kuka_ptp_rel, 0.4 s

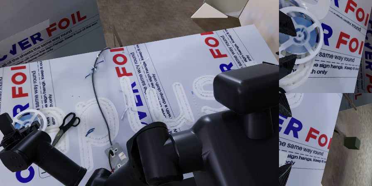R joints 7 -10 -46 -131 27 51 87, 375 -448 184, 76 29 -58, 36 -93 0, 95. L joints 6 35 53 -92 -10 61 -57, 321 725 90, 64 16 -75, 28 -96 3, 43. Camera -60 288 1009, 42 -10 -90, -23 -97 0

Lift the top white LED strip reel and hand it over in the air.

L: PTP_REL {A1 -12.41, A2 9.07, A3 -3.08, A4 25.55, A5 -1.12, A6 -4.53, A7 9.50}
L: GRIP(24.1)
